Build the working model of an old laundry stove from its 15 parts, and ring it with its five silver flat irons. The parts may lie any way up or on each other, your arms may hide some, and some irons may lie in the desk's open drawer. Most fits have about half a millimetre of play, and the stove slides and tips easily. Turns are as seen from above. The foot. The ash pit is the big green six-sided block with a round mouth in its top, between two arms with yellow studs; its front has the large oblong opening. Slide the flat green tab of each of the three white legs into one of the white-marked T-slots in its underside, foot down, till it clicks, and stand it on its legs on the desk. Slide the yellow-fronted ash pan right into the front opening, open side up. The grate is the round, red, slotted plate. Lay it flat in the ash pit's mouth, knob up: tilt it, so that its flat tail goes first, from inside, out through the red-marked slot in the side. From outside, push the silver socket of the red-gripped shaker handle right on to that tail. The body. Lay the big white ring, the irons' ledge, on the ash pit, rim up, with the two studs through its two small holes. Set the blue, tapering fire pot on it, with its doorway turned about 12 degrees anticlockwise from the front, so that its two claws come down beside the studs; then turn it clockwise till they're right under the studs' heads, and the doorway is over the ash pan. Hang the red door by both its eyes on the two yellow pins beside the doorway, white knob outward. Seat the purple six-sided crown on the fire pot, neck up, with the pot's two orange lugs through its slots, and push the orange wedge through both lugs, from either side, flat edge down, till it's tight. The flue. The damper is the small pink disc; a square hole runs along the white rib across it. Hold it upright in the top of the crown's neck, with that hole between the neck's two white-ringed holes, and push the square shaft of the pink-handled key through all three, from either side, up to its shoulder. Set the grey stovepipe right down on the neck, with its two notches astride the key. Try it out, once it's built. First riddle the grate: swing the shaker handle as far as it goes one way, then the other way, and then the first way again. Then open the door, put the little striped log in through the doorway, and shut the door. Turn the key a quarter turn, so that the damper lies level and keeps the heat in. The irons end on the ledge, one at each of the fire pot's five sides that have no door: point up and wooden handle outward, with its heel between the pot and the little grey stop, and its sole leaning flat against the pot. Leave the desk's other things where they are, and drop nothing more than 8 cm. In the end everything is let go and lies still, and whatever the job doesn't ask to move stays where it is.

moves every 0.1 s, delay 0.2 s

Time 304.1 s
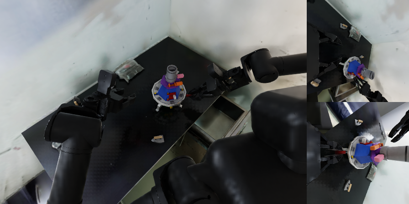C556 R546676377428569506507498600013e667601354 L473650361539558571588500452049e452630239

R500500507501496500490
R500500504
hold
hold
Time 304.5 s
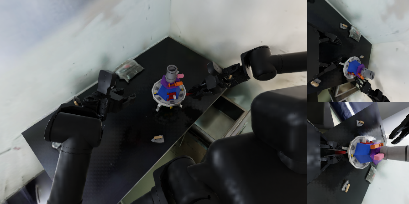C556 R547676379428569502501498600013e666601355 L473650361539558571588500452049e452630239

hold
R500500501500500500514
R500500500500500500512
R503497499500500500509
R506494498
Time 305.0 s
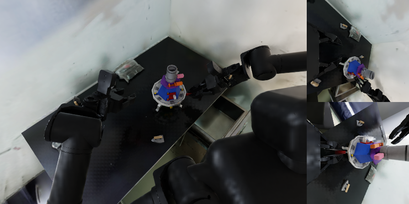C556 R546676379428569502501498600017e666601355 L473650361539558571588500452049e452630239

R515488499
R522483499500500501500
R526490503501503506507
R528500505501505511507
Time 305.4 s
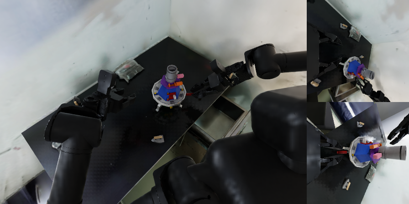C556 R550672379428569502500498600023e670601352 L473650361539558571588500452049e452630239

R528512504499506513506
R525516504499506514500
R524519504499506514500
R523518504499506513500
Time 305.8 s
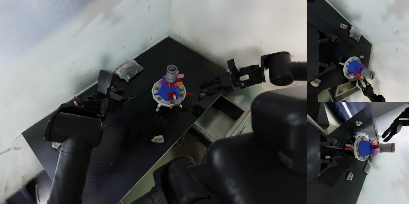C556 R561671383417556509508495600029e683606343 L473650361539558571588500452049e452630239

R516514503499504508500
R513511503499503507500
R511507504500503508500
R513512504499503506500
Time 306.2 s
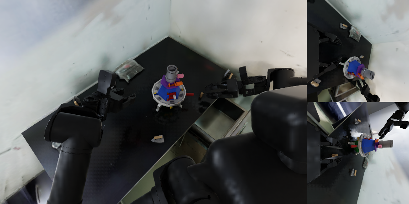C556 R568676384410541515515497599030e690614336 L473650361539558571588500452049e452630239

R510509502500502505500
R507507502500502504500
R504507502499502503500
R500506503500501503500
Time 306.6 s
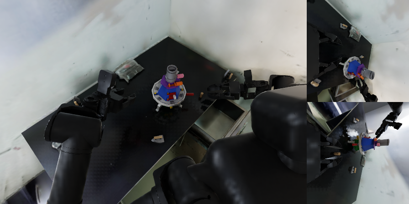C556 R572679386407532518518498598030e691618335 L473650361539558571588500452049e452630239

R498506502500501503500
R498507502500501503500
R499506501499501503500
R499505500
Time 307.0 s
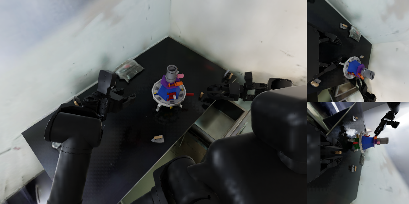C556 R572681388406528520521499598030e690620335 L473650361539558571588500452049e452630239

R500502500
hold
hold
R499500498500505500500
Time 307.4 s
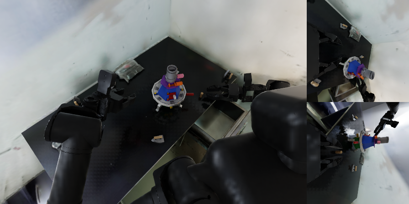C556 R572682388406526521521500598030e689622336 L473650361539558571588500452049e452630239

R499500498500509500500
R498501493499509500500
R499501493499510500500
R494502495499505500500
R491503498
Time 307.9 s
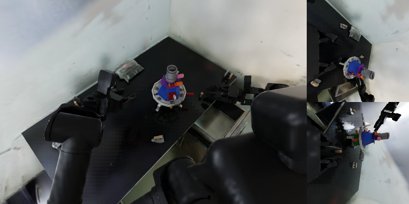C556 R571682388409526533534499594030e690622335 L473650361539558571588500452049e452630239

R490503502
R495502502
R496501502
R495502503
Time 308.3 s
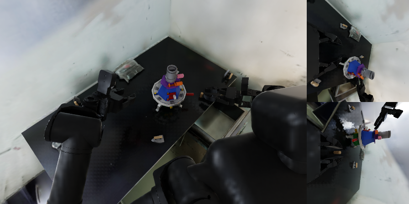C556 R569683388410526535536500593030e689623336 L473650361539558571588500452049e452630239

R493501502
R493501502
R494501502
R496501501500500500470
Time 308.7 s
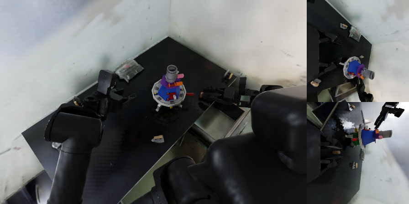C556 R567684389410526535536500593030e687624338 L473650361539558571588500452049e452630239

R499501500500500500470
R499500500500500500480
R499500500500500500489
R499500500500500500489
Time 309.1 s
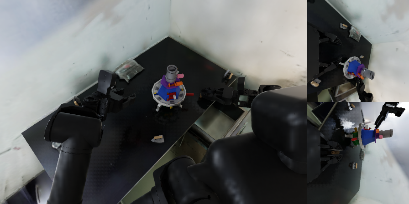C556 R566684389410526535536500593013e686624339 L473650361539558571588500452049e452630239

R500500500500500500489
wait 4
R500487500501500499490 L487500494497496500474
R500474500502499498490 L473500487493493501474
R499475501 L479499491495495501480
R499480500507497496490 L494499492494494501493
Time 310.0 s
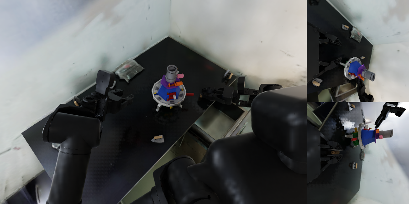C556 R566682389410528535536499593013e687623338 L470650359536561571590498456037e452630239

R500483499511495491490 L503501488490490500500
R499481500512494492490 L517496493491490502500
R499484500510495493490 L529496498493492502500
R500488500509496493490 L532499499493493501500
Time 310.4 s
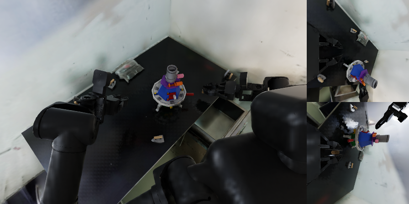C556 R566674389411531534530486594013e689617337 L468651355527569567594494468024e450627241

R499486500509495494490 L531502498493492501500
R500487500509495494490 L533503499493492501500
R500488500509495494490 L535503498493493501500
R500488499509495494490 L535503500494493502500
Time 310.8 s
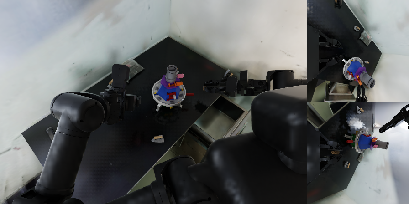C556 R565670389412536532521471593013e690614336 L481650355518576563598493481024e447618248

R500487500509494493490 L536504501494493502500
R500487500508494493490 L537505501493493501500
R499488500509495494490 L536505502493493502500
R498490498509494494490 L536505502494492502500
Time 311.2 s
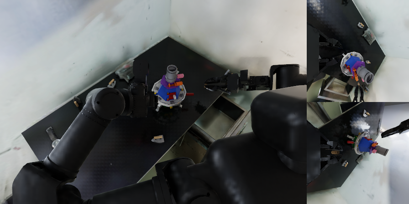C556 R566666389414542529510458590013e691611336 L496650355509581558600493494024e446609256

R498491496508494494490 L536505502494492502500
R497493495509494494490 L536506501494493502500
R495496492509493494490 L536506502494492503500
R495498490508493494490 L534506502494492503500
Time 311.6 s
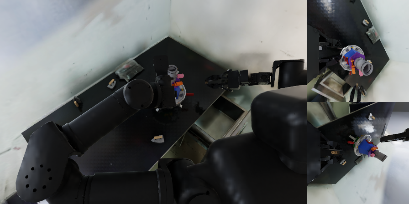C556 R565663389416546528499446584013e691608336 L510651357500586552600495507024e447598271

R494499488509492493490 L529510505496494502500
R493500486511490491490 L525514509497494502500
R492499484512489491490 L514511504497497502500
R492499484512489491490 L505504500
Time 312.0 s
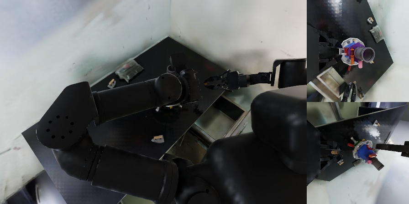C556 R564662385418551526484436575013e690606337 L523654360492589545598499519024e454587288

R493500485511489491490
R493500485511489491490
R493500485511488492490
R492500484511487492490
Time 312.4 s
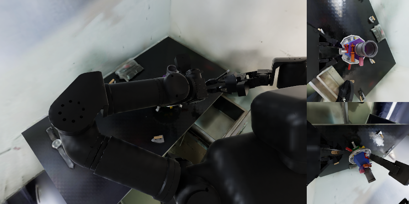C556 R561662379421558522464428559013e687603339 L526656360491589544598500520024e457585294

R493500485511488492490
R493500484511488492490
R493500484510487492490 Le501494498
R493500484510486492490 Le501494498
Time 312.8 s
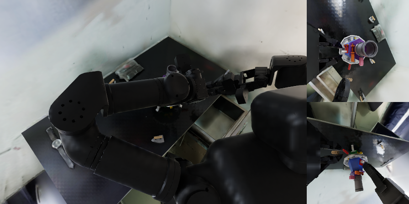C556 R558662374425564519446425538013e684599342 L526656360490590544598500521024e457585294

R493500486510486492490
R494500487510487493490
R494500487510487493490
R494501486509487493490
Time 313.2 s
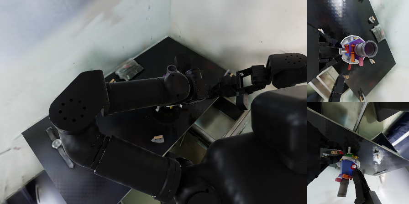C556 R555662368430570515432428515013e680595344 L526656360490590544598501521024e457584294

R496500492505492496490
R497500495504493496490
R497500494505492496490
R497499493505492497490
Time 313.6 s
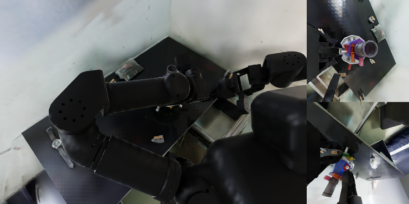C556 R553663364433574512426433497013e676591347 L526656360490590544598501521024e457584294

R498499495504494497490
R497500495504495497490
R497499495504494497490
R497499493504493497490
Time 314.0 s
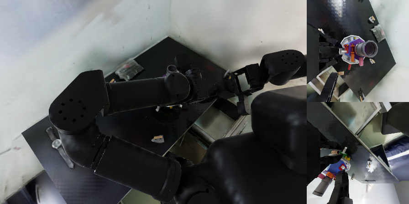C556 R552663361436576510423437485013e673589348 L526656360490590544598501521024e457584294

R498499497503495498490
R499499498
hold
hold
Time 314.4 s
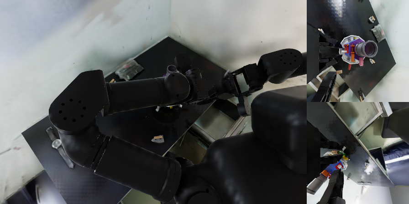C556 R551663359438578508423441477013e670587349 L526656360490590544598501521024e457584294

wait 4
L499506503
L499510504500499501500
L498511504
L498508503
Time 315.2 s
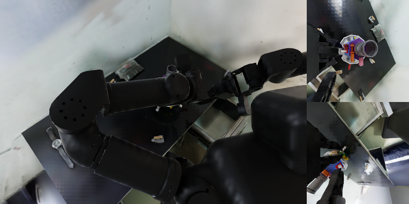C556 R551663359438578509423441476013e670586349 L526657361490589544598501521024e457584294

L498507503
L499507504
L499507504
L499506503
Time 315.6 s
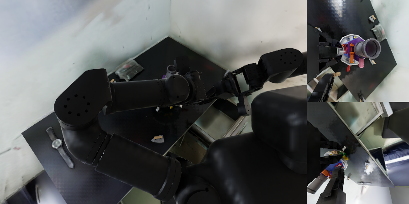C556 R551663359438578509423441476013e670586349 L525660362489589544598501521024e458585296

L499505502e503497503
L499503502500500501495e503496502
L498500502500500501495
L499500501500500501495
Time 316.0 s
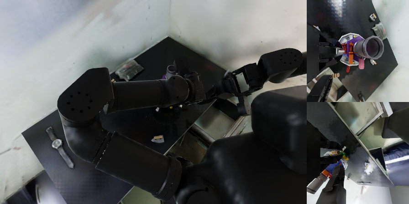C556 R551663359438578509423441476013e670586349 L525662363489590543598501521024e458585297

L499500500500500500495
L499500500500500500495
L499500500500500500495
L500500500500500500495
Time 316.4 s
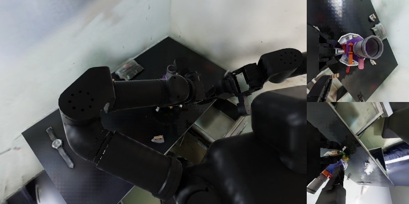C556 R551663359438578509423441476013e670586349 L525662363489589543598502521018e459584297

L500500500500500500495
L500500500500500501495
L500500500500500500495
L499500500500500500495
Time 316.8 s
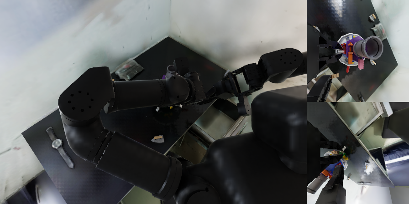C556 R551663359438578509423441476013e670586349 L525662363489589543598502521012e459584297

L499500500500500500495
L500500500500500500495
L500500500500500500495
L500500500500500500495
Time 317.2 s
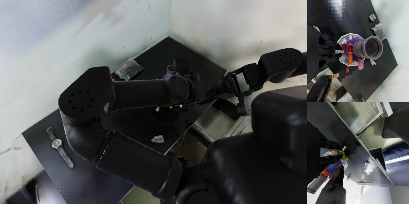C556 R551663359438578509423441476013e670586349 L525662363489589543598502521008e459584297

L500500500500500500508
hold
hold
hold
L499500499500504499500
